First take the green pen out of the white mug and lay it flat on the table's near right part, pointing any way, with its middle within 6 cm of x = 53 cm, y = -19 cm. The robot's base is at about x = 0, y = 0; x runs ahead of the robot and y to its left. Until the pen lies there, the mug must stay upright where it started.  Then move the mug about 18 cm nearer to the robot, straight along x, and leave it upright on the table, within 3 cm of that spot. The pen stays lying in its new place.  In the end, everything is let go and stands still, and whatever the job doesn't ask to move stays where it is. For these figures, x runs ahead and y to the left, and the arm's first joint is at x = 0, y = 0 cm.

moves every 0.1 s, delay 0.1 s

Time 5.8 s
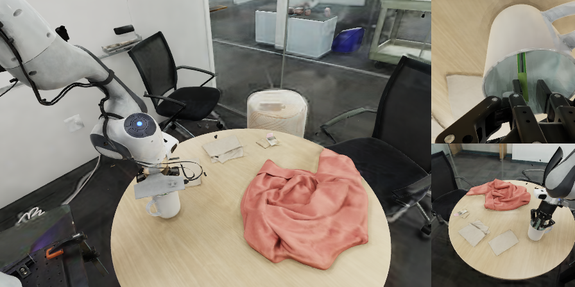C537 R444661408490593535402497479023e396507349

R506503497498501497500
R506502498498501497500
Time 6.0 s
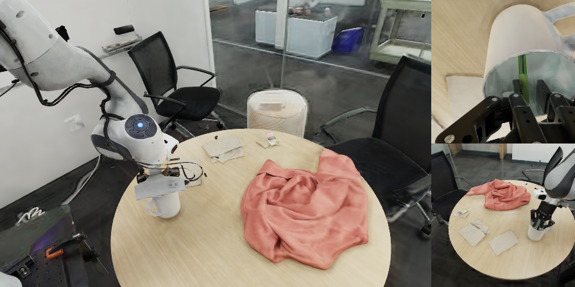C537 R444661408490593535402497479023e396508349

R505502498498501497500
R503503498
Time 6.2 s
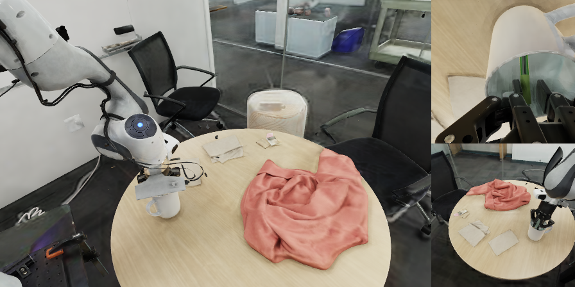C537 R445661407491593535402498479023e396508349

R501502499
hold
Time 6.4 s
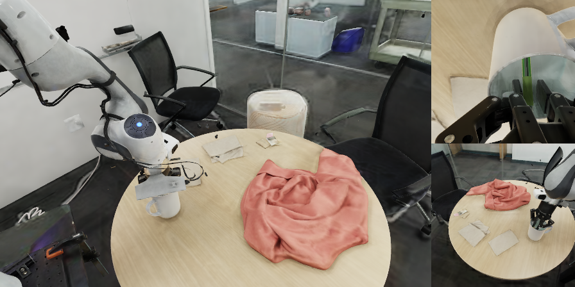C537 R446661407492594534402499479023e396508349

hold
hold
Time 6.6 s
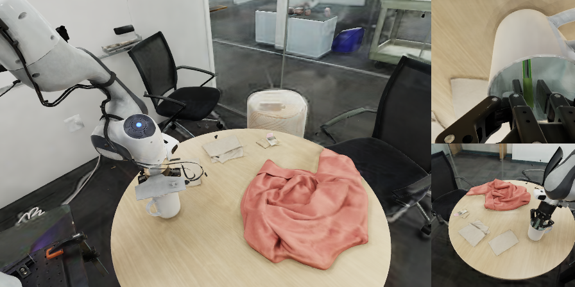C537 R446662407493594534402500479023e397508349

hold
hold
hold
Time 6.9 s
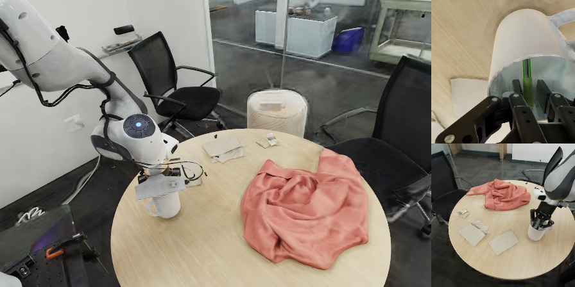C537 R446662407493594534402500479023e396508350

hold
hold
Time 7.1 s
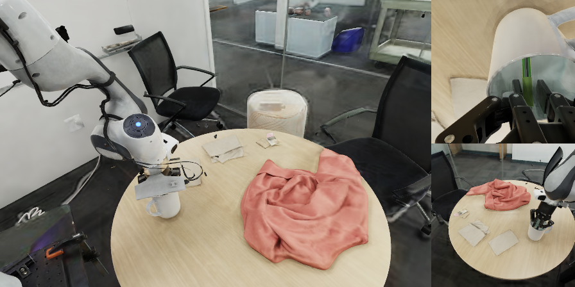C537 R445662407493594534402500480023e396508350

hold
hold
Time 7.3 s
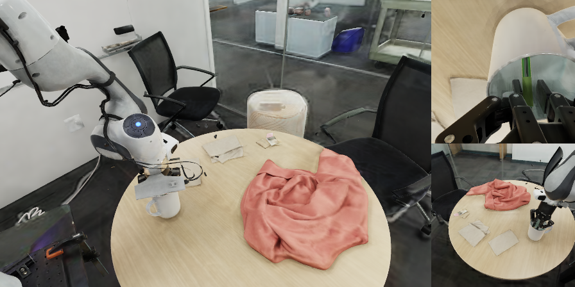C537 R445662407493594534402500480023e396508350

R501500499500499500477
R501500499500499500477
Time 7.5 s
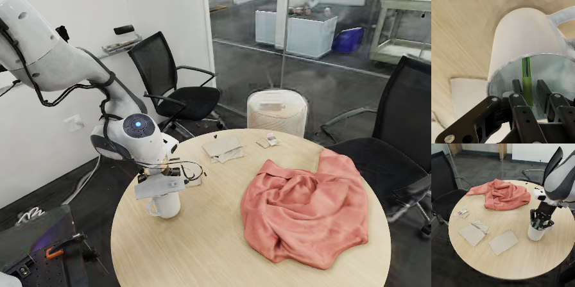C537 R445662407493594534402500480022e396508350

R501500499500499500480
R501500499500499500490
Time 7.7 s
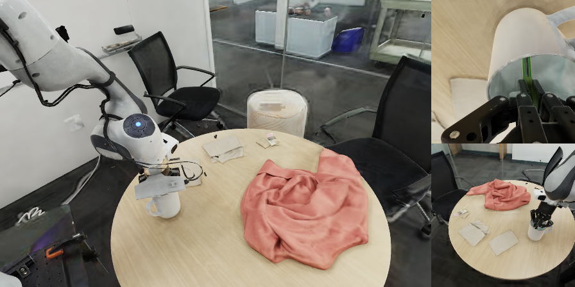C537 R446662407493594534402500480010e396508350

R500500499500499500490
R500500500500500500490
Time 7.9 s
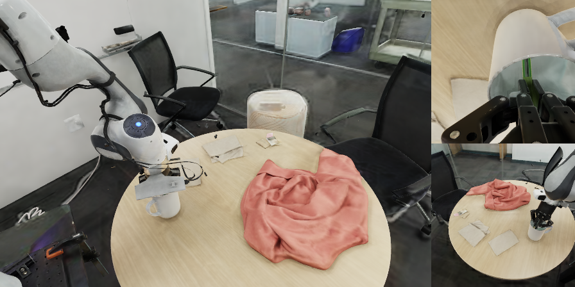C537 R446662407493594534402500480010e396508350

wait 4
R499494499
R498489499
R498481498
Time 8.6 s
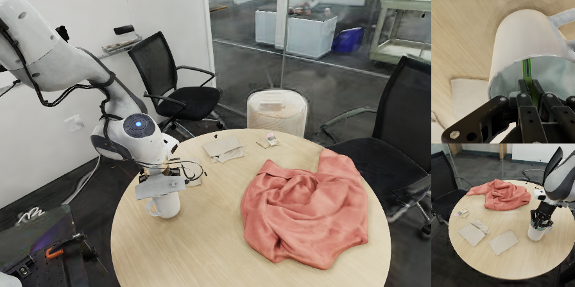C537 R446662407493594533402500479010e396508350

R497473498
R495463497
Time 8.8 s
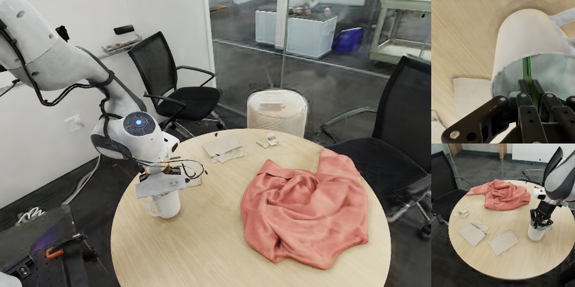C537 R447660407494594533402501479010e395508349

R492456496
R490447495
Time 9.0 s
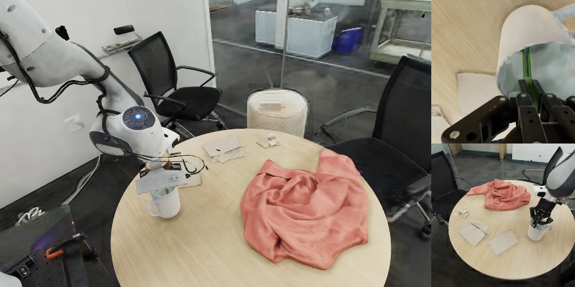C537 R448656408494594533402501479010e393506348

R489441494
R488433493
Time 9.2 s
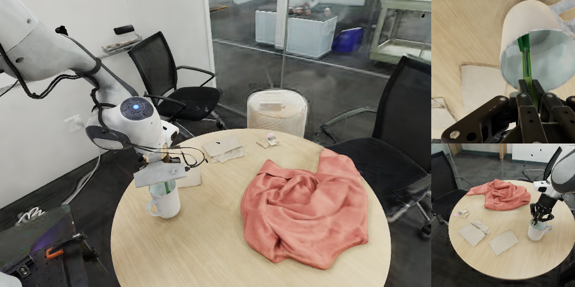C537 R448650408494594533402501479010e390502344

R488427493
R487445492
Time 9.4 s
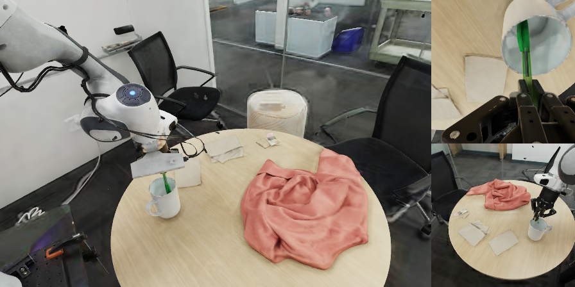C537 R448641409494594533402501479010e385499340

R487465492
R487485491
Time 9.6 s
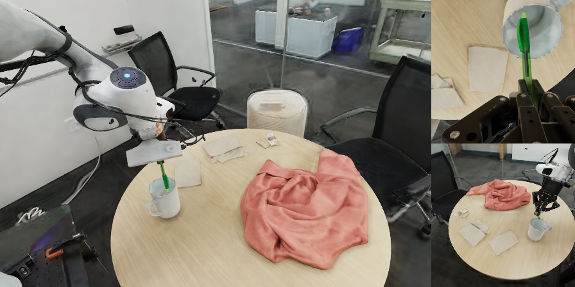C537 R448632409494594534402502479010e381495335

R489497492
R491501493
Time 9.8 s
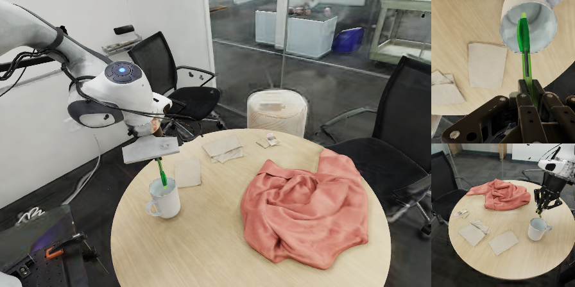C537 R447630408494594534402502480010e379494332

R492500495
R494498496
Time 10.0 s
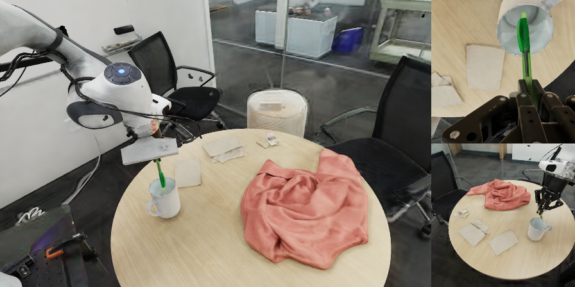C537 R446630407494594534402501480010e379494332

R496496498
R498496499
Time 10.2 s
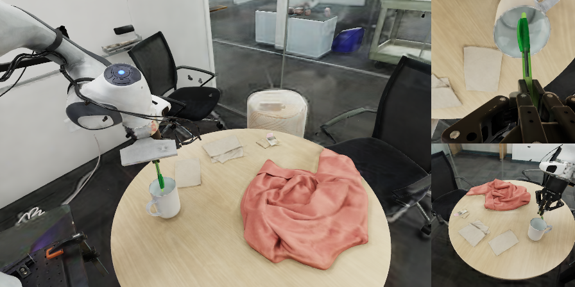C537 R446631407493594533402500480010e379494332

R499497500
hold
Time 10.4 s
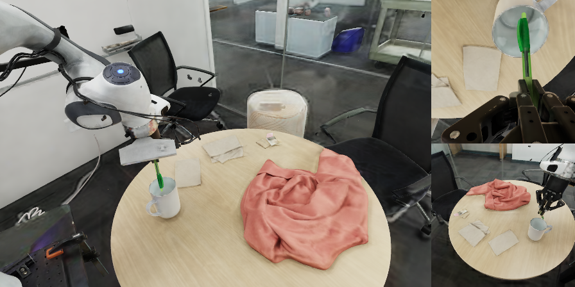C537 R445630407493594533402500480010e378494331

hold
hold
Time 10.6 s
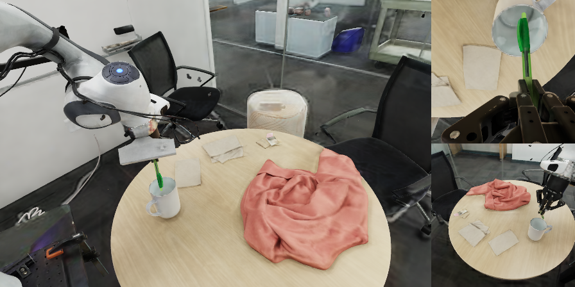C537 R445629407493594534402500480010e378494331

hold
R511502489496497498490
R521504477492494495490
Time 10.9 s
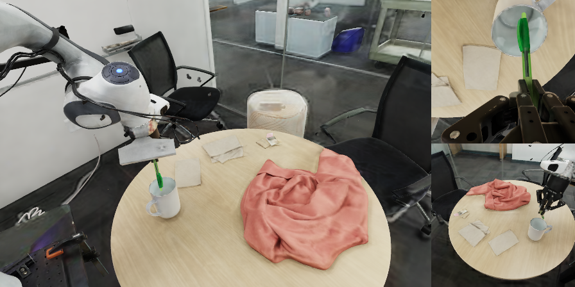C537 R445630406493594533402500479010e378494331

R528504470489493494490
R532505467488493494490
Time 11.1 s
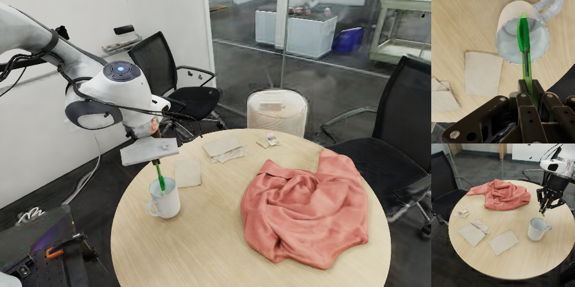C537 R448630402495596528403502476010e378494331

R534505466487493494490
R535506468487493494490
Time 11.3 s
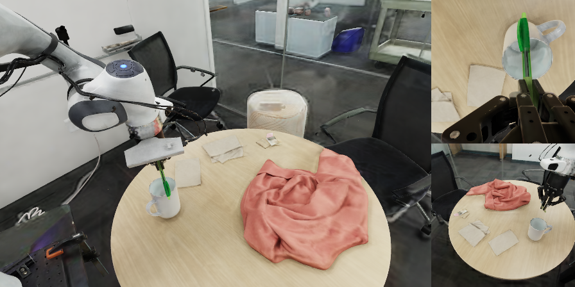C537 R452631397497598522404503472010e379494330

R536511470487492493490
R536516471486492493490
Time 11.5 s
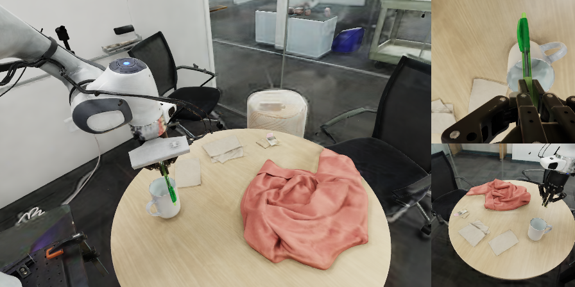C537 R456631391500599515405505468010e380494329

R535520473487492494490
R535526474487493494490
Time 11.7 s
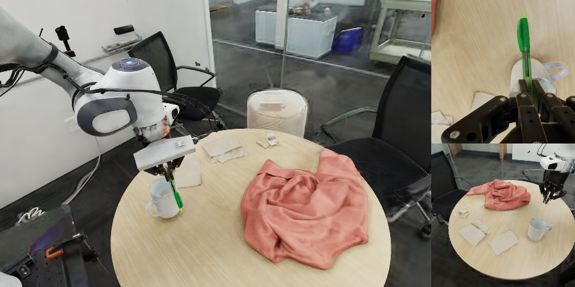C537 R460632386503600508407506463010e381494330

R535530475487492493490
R536533477487492492490
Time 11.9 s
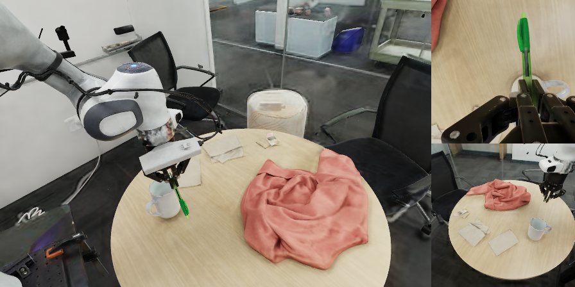C537 R464635380506600501409506459010e383495331

R535537480487492492490
R534540482488492492490
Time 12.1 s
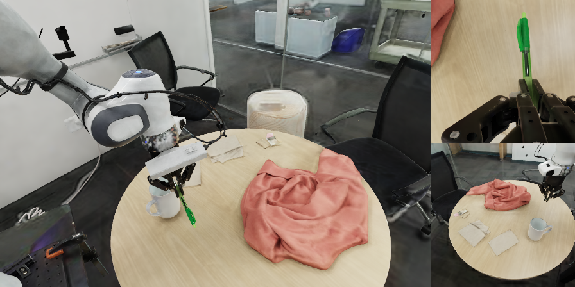C537 R467638375509599494411505455010e386497333

R533543484488492492490
R526534492492494494490
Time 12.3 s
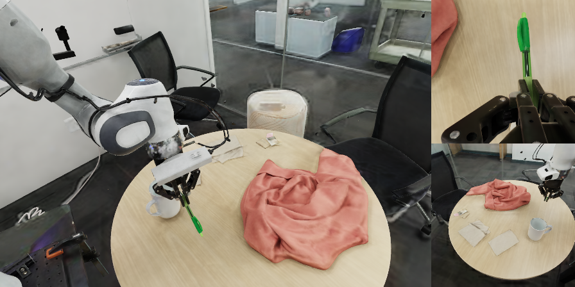C537 R471643371513598488413505452010e389499336

R526535493492494494490
R528536491491493493490
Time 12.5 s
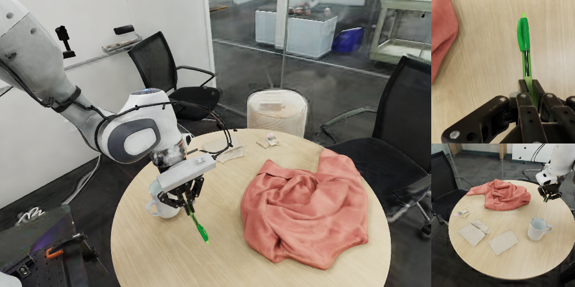C537 R474648368515597483414505449010e392501340

R530540487489492492490
R525534492492494494490
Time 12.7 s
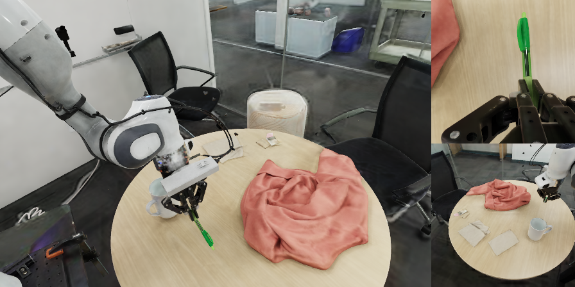C537 R476652365519596478416504446010e394504343

R525537492492494494490
R527538491491493493490
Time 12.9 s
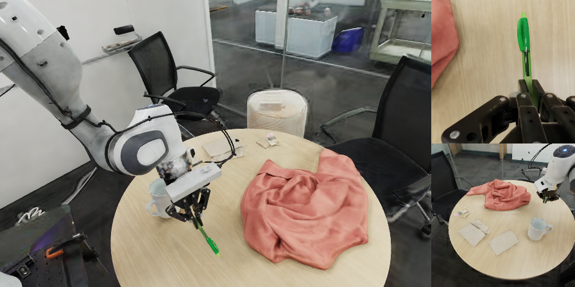C537 R479656362522594474418503444010e396507348

R530542487489491492490
R524535492492493494490
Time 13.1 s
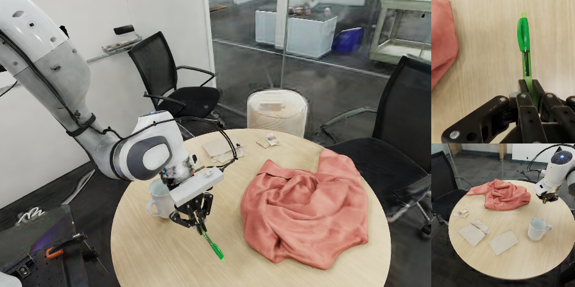C537 R481660359525592470419503441010e398511352

R524538492492493494490
R524537493492493494490
